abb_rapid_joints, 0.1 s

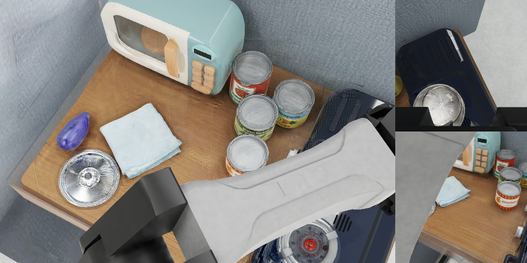R joints -36 119 104 -48 -5 -10, 386 -267 129, 41 -19 -89, -42 -91 0, 27. Camera 95 -153 769, 36 20 -91, 47 -88 0
MoveAbsJ [-35.6,118.7,103.6,-48.3,-5.0,-9.7], vmax, fine, tool0;
g_MoveTo 26.6;

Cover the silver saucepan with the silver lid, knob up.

MoveAbsJ [-35.8,118.3,104.1,-49.1,-5.1,-10.0], vmax, fine, tool0;
g_MoveTo 26.5;
